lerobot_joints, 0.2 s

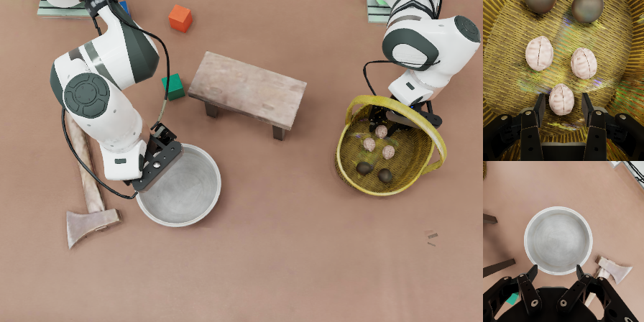R joints 20 34 11 -93 -3 128 -18, 598 -166 148, 0 8 -100, 75 -66 -6, 88. L joints -22 19 1 -144 -91 174 78, 445 410 25, 23 -21 -95, -18 -97 17, 50. Camera 873 49 1033, -31 -2 -95, -3 100 -1
{"right_j1.pos": 20.0, "right_j2.pos": 33.7, "right_j3.pos": 11.4, "right_j4.pos": -93.0, "right_j5.pos": -3.5, "right_j6.pos": 128.3, "right_j7.pos": -17.6, "right_grip.pos": 100, "left_j1.pos": -22.1, "left_j2.pos": 18.6, "left_j3.pos": 0.9, "left_j4.pos": -144.2, "left_j5.pos": -91.0, "left_j6.pos": 173.7, "left_j7.pos": 77.7, "left_grip.pos": 57}

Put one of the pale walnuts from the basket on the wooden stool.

{"right_j1.pos": 17.2, "right_j2.pos": 31.3, "right_j3.pos": 7.9, "right_j4.pos": -98.8, "right_j5.pos": -2.0, "right_j6.pos": 127.9, "right_j7.pos": -12.6, "right_grip.pos": 100, "left_j1.pos": -21.7, "left_j2.pos": 19.1, "left_j3.pos": 1.2, "left_j4.pos": -143.6, "left_j5.pos": -91.3, "left_j6.pos": 173.3, "left_j7.pos": 78.5, "left_grip.pos": 57}
